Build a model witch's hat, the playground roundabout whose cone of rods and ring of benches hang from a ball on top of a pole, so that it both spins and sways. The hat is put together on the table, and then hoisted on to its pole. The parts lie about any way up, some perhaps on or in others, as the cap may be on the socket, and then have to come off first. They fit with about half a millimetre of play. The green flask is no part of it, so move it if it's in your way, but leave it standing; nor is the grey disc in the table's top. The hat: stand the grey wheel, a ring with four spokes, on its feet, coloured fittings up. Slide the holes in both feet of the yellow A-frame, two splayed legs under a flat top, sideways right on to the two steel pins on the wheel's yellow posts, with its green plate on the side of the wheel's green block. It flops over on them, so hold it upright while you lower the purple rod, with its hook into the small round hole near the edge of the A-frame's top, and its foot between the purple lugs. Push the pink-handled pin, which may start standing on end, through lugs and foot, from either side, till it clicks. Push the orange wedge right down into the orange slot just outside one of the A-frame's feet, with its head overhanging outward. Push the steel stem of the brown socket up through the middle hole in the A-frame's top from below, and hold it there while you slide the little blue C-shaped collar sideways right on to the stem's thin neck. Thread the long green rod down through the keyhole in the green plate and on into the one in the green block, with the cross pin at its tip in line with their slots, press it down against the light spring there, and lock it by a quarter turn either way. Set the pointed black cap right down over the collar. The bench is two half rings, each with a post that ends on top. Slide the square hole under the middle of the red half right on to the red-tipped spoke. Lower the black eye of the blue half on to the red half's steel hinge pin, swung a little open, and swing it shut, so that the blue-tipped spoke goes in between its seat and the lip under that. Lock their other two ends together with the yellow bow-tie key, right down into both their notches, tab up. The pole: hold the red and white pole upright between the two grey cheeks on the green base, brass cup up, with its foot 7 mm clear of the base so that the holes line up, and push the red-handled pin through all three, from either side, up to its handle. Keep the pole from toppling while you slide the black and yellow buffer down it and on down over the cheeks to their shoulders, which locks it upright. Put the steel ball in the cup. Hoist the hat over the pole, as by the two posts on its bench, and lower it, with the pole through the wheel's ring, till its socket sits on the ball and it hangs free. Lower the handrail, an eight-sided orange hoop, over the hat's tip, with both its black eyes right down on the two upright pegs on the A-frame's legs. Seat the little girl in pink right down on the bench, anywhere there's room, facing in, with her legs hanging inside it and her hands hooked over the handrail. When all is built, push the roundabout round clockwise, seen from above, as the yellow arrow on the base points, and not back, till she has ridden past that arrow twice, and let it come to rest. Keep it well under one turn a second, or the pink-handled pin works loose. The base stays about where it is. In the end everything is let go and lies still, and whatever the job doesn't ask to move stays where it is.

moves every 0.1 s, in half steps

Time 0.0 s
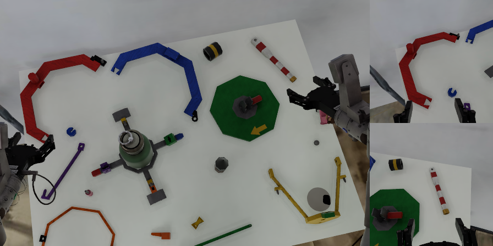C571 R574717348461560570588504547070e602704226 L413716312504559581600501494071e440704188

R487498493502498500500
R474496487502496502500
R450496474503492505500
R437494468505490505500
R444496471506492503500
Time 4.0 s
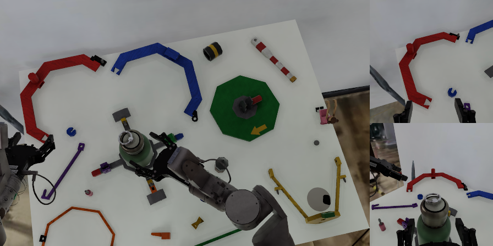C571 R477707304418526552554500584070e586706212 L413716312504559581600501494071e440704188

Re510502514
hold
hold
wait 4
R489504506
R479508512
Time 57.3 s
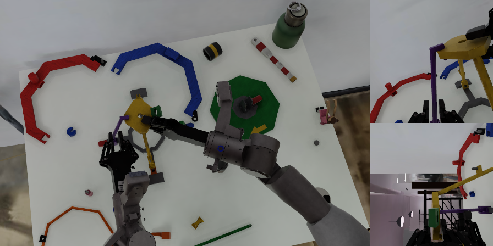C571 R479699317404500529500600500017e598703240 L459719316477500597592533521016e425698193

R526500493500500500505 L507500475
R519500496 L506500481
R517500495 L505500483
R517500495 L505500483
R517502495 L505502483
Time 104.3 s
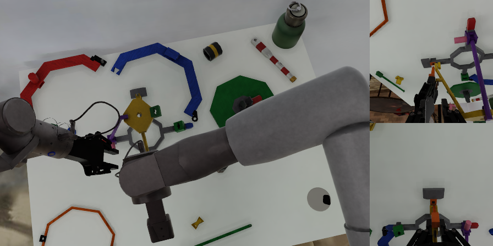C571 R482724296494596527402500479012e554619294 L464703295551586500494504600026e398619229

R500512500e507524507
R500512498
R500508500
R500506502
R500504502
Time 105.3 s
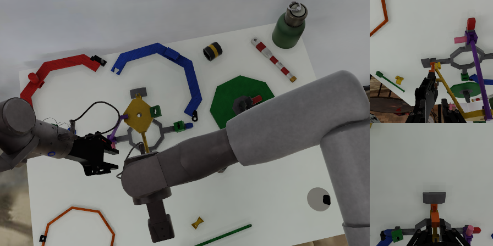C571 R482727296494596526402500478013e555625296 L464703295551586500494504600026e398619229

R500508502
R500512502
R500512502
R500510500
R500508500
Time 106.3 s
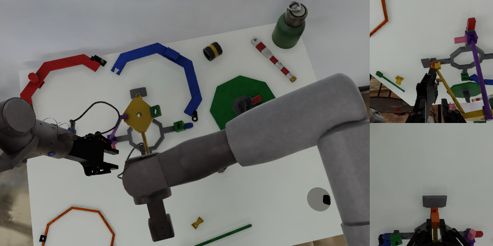C571 R481730297494596526402500479013e555628296 L464703295551586500494504600026e398619229

hold
hold
R500502500500500500514
R500502500500500500508
R500500500500500500505
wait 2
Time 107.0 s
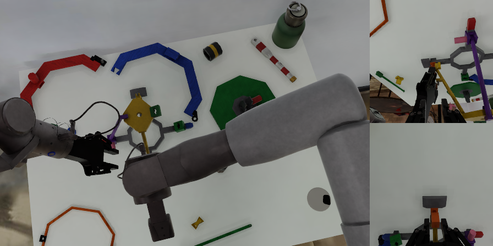C571 R481730297494596526402500479019e555628296 L464703295551586500494504600026e398619229

hold
R500494498
R501490496
R502480492498500500505
R502472492498500500505
R500464490
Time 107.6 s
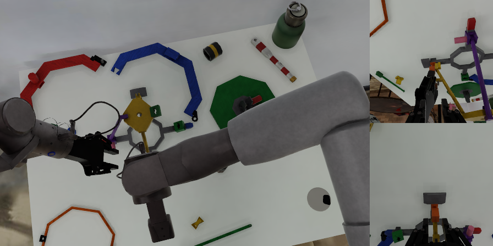C571 R482726296494596526402500479024e556626296 L464703295551586500494504600026e398619229

R500462488
R500470490
R501480494
R501490496
R500496498e498488498
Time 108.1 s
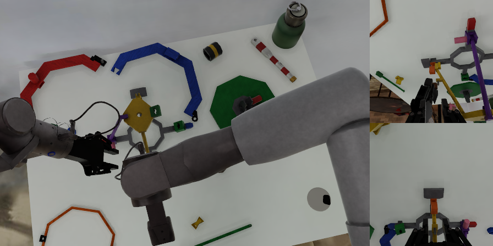C571 R482721294494596526402500479024e557623296 L464703295551586500494504600026e398619229

Re496490497
hold
hold
R499500496
hold
hold
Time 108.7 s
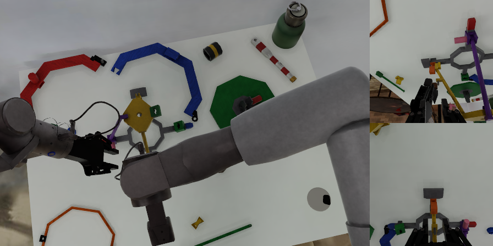C571 R482721294494596526402500479024e557622296 L464703295551586500494504600026e398619229

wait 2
R501484496
R502470492
R527462497496502501521
R554464504492504500521
R543478508494504499513e543464500
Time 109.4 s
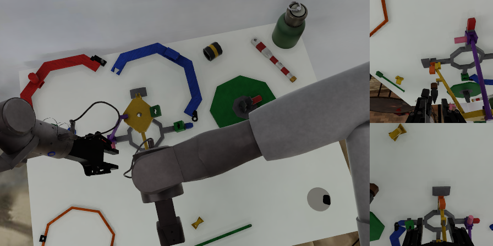C571 R488715293495597523402500480042e563618296 L464703295551586500494504600026e398619229

R545492511492506500500e539468497
R562498516490506498500
R574500520488508498500
R572502516488508498500
R575504514488508498500e566482494
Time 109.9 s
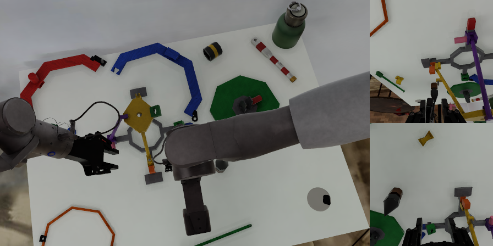C571 R504714296497599512401499485044e578614296 L464703295551586500494504600026e398619229

R572502516488508500500e561480489
R572500520488508498500
R568500517488508498500
R559502513490508498500
R547502509492506498500
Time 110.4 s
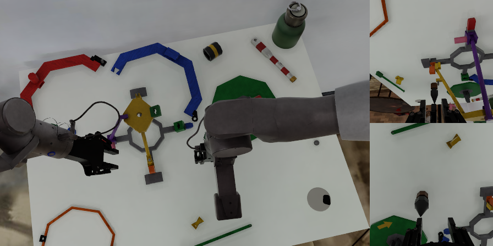C571 R519715299499600503400499491044e591612294 L464703295551586500494504600026e398619229

R533510506494504499500
R522518504e511496496
R516520503e504498499
R515516505498502500500
R512512502
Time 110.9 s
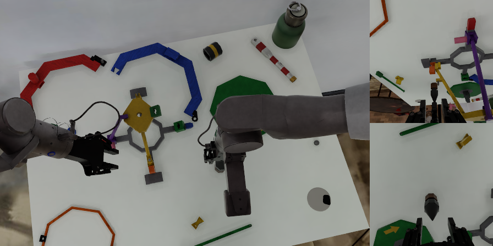C571 R524718299499600500400499493044e594612293 L464703295551586500494504600026e398619229

R509512504
R504512503
R502516500
R502516502
R502510502
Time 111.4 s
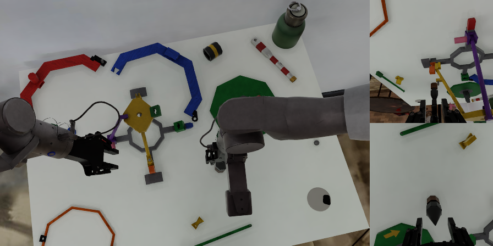C571 R525721299499600500400499493044e595614294 L464703295551586500494504600026e398619229

R500504502
hold
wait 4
R502514502
R502526502
R502530498
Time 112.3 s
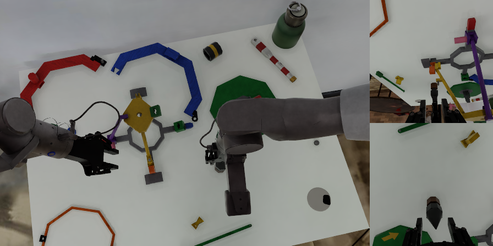C571 R525724300499600500400499493044e594615295 L464703295551586500494504600026e398619229

R500524498
R500518498e503526507
R502516500e505526505
R500514498
R500512500500500500493
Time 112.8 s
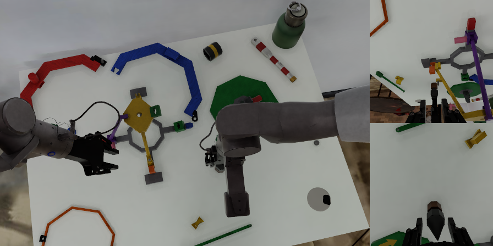C571 R525729300499600500400499493043e594620296 L464703295551586500494504600026e398619229

R498512500500500500493
R500510500
R500508500
R500504500500500500462e506512501
R500502500500500500462e506512501
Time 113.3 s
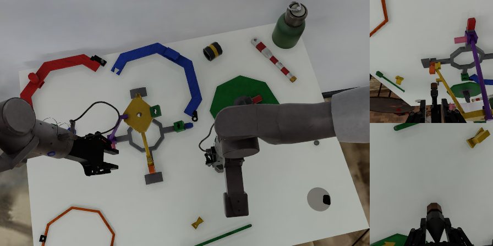C571 R525730300500600500400500493031e593621296 L464703295551586500494504600026e398619229

R500500500498502500470
R500500500500500500469
R500500500500500500469
hold
hold
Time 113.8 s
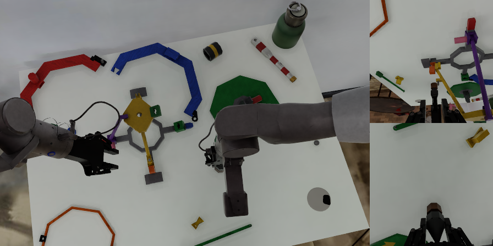C571 R525730300499600500400499493031e594622296 L464703295551586500494504600026e398619229

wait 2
R500486500
R500472502
R511448498
R522430492502502500490
R541458486502506502490
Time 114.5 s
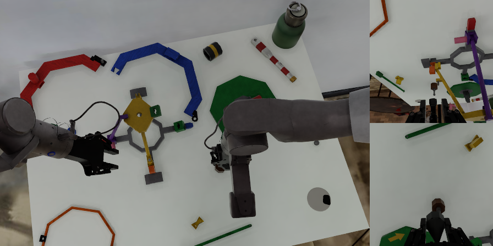C571 R528721298500600499400500495031e599618294 L464703295551586500494504600026e398619229

R555494480504510503490
R557514476500510500490
R547526476500506500490
R540536483502506500490
R536538480
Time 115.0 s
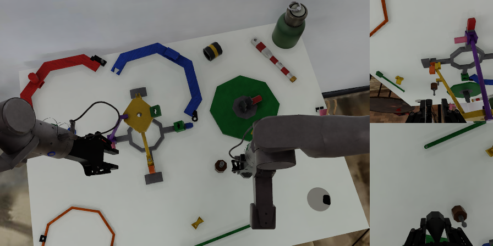C571 R540726294499600501400499502031e610619289 L464703295551586500494504600026e398619229

R525528484498504500490
R514526490e515532499
R505526495e510536502
R501524494
R502520500
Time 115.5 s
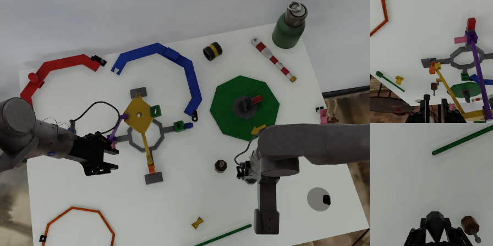C571 R543732292499600500400499503031e613625289 L464703295551586500494504600026e398619229

R502516502
R502514500
R502514500e504524501
R502516500e506526501
R500512498
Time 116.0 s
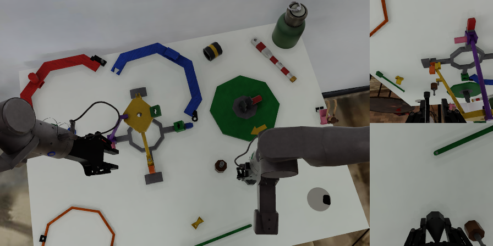C571 R544736292500600500400500503031e613628289 L464703295551586500494504600026e398619229

R498506500
R497500504
R497500504
R497500504
R497500504
hold
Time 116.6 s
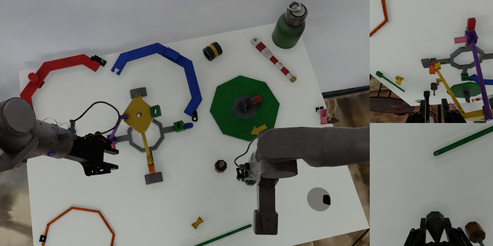C571 R543737292500600500400500503031e613629289 L464703295551586500494504600026e398619229

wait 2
R500504502
R500510500
R500510498
R502508498
R502506498
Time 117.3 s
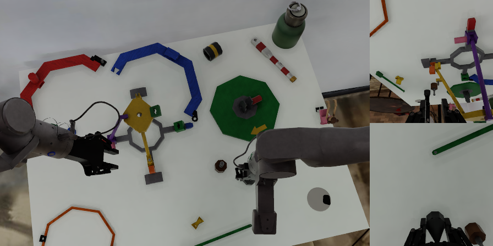C571 R543738292499600501400499503031e613630290 L464703295551586500494504600026e398619229

R502506498
R502504498e504512499
Re504512499
hold
hold
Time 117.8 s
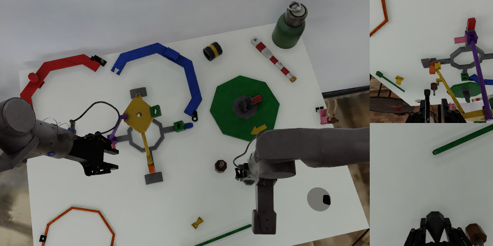C571 R543738292499600501400499503031e613631290 L464703295551586500494504600026e398619229

hold
R502502498498502500514
R502502498498502500507
R502500498498500500506
R500498500
hold
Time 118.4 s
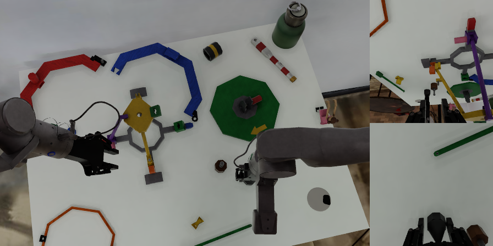C571 R543739292500600500400500504038e613631289 L464703295551586500494504600026e398619229

hold
R500494500
R500490500
R498480500500500500505
R498472500500500500505
R498464500
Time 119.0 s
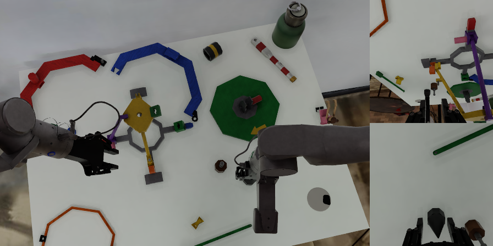C571 R544735292500600499400500505042e614630289 L464703295551586500494504600026e398619229

R498460500
R496468499
R496478501
R498490500
Re496488501
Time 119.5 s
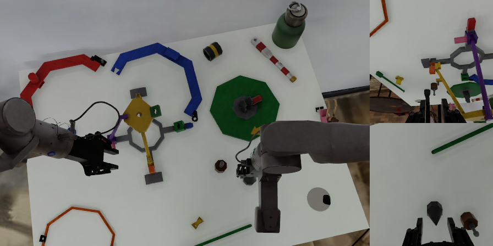C571 R543729292500600500400500505043e616627288 L464703295551586500494504600026e398619229

Re496490501
hold
hold
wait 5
R502492513499506504500 L506502501496492501500
R503484525497514506500 L512506500491484502500
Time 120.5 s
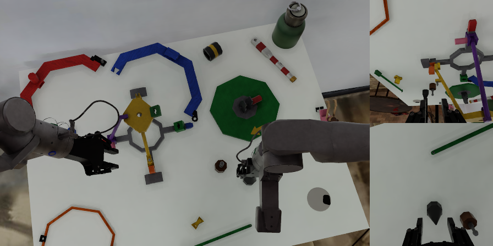C571 R543728293498600498400499506043e617626287 L464703295551586500490506599026e399619230

R510466553494530511500 L525510499483472503517
R512454574491538517500 L535512499475460503517
R515444590490546519500 L541514500471452505511
R516440595488550520500 L543516500470450507500
R518438597488550520500 L543516498470448507500
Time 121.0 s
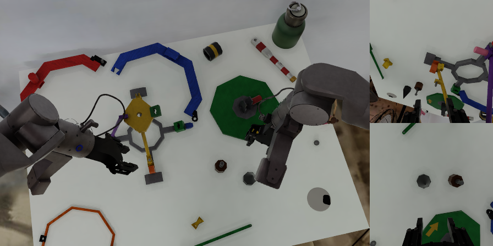C571 R546716310482598490410487541043e625625280 L473706296547588501450526582043e401620235

R520440596488550520500 L545516498470448507500
R518440595488550520500 L543516498472448507500
R520440596488550520500e506490491 L543516500473448505500
R517450581491542517500e501488496 L543518498473448505500
R518460567493534513500 L541518500474446507500
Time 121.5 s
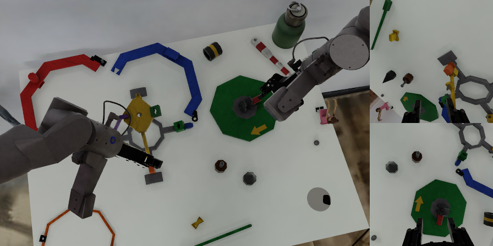C571 R549703330461592491436481574043e627624277 L484709297544590501417540538043e405622242

R511476541495522507500 L538518501474444509500
R509484528497514504500 L536518501474446509500
R504492513500506502500 L535518501476446508500
R503496507 L536518501478446508500
Re496484501 L537518499476446508500
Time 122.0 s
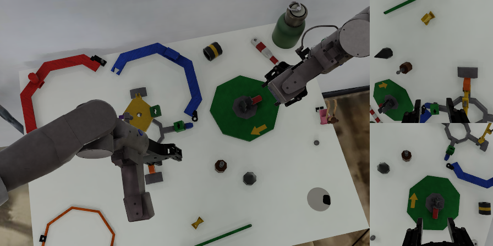C571 R550700334458590492443480580043e627624277 L494713298539592501410538481043e413615249

Re496482501 L539518499476446508500e525508529
R504498503 L539518499478446508500e521518528
L547516497479444504500
L548514495479444504500
L545516496479444504500
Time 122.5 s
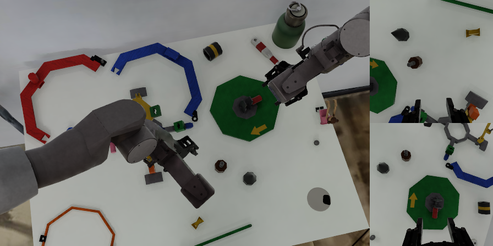C571 R551700334458591493443480580043e627622277 L504716299533594502432525431043e420618257

L545516498481444504500
L545516500481444504500
L545514498481444504500e529544530
L545514500483442505500e527556530
L551514498481442503500
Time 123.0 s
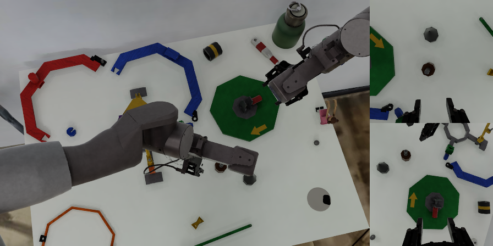C571 R551700335458591493443480580043e627622277 L513720299527596502478508403043e427627263

Re496490501 L551516498483442503500
Re496490501 L543526500487456502500
L537538497490472500500
L523538496494486499500
L515530495
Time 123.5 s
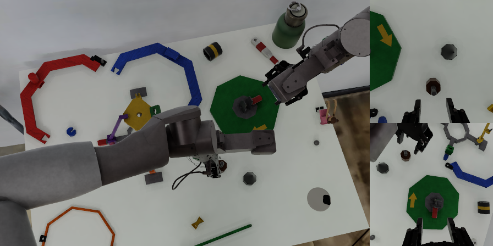C571 R551700335458591493443480580043e626621277 L521727300525597502507500400043e434639268

L509514498e509496504
L504506499e507488503
hold
hold
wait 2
L504514499
